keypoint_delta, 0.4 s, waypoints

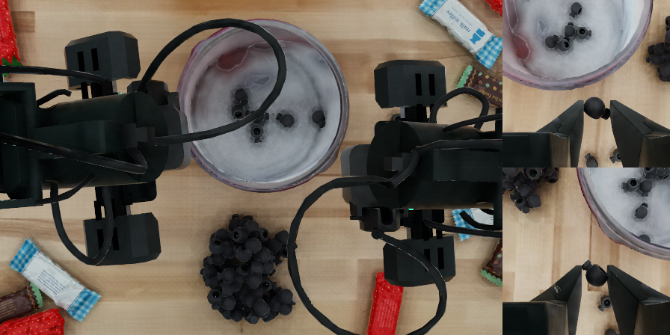R 116 627 3, -42 91 -1, -5 -1 100, 18. L -81 613 25, 43 90 4, 12 -1 -99, 18. Camera 713, 1 100 2, 100 -1 0

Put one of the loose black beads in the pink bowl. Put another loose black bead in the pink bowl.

R489482516477489522481489486 L519482523517490507526490471
